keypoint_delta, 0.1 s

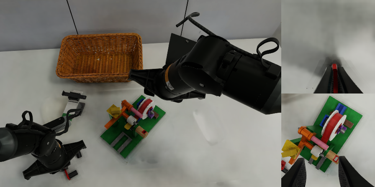R 39 441 278, -24 90 37, 95 30 -11, 33. L -226 667 158, -2 100 -3, 85 3 52, 4. Camera 684, 0 85 52, 100 0 0

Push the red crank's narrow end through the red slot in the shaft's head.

R500503498501499498493496505 L500500500496500498504501502
